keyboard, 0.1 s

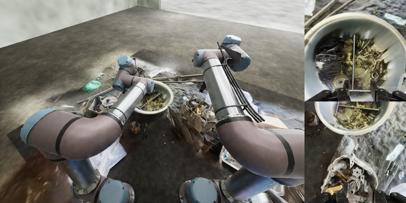R 327 550 594, -17 98 -4, 55 13 83, 39. L -80 655 696, 24 94 24, 71 0 -70, 40. Camera 911, 0 75 66, 100 0 0

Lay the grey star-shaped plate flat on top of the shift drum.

L> x1
